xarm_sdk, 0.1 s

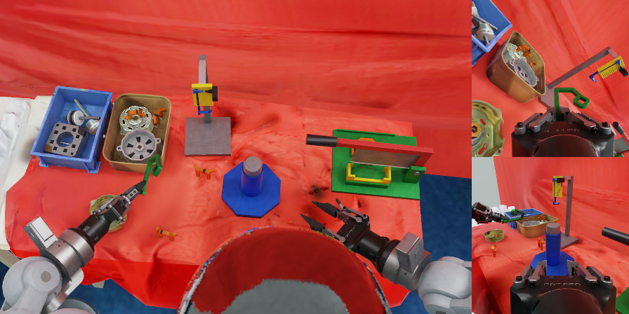R 374 -81 127, 54 77 -33, 82 -57 0, 35. L 401 275 103, 86 -44 -27, -5 -60 80, 9. Camera -33 21 1107, 46 5 -89, 12 -99 0
right.set_servo_cartesian([373.6, -81.2, 126.7, 179.7, -70.6, 55.4])
right.set_gripper_position(290)
left.set_servo_cartesian([401.1, 274.9, 103.3, 108.8, -32.1, 52.9])
left.set_gripper_position(73)

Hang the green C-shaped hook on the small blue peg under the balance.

right.set_servo_cartesian([373.6, -81.2, 126.7, 179.8, -70.6, 55.3])
right.set_gripper_position(284)
left.set_servo_cartesian([410.7, 240.7, 114.3, 104.3, -24.9, 57.0])
left.set_gripper_position(0)
